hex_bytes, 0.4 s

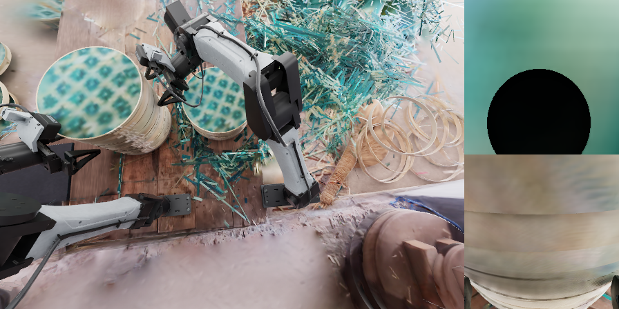R -217 426 277, -81 39 -44, -48 0 88, 98. L -403 426 110, 43 75 50, 79 -3 -62, 98. Camera 569, 4 98 18, 100 -4 0

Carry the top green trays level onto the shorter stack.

8DD7508A88BA8877B920290F88681579693D7A8201
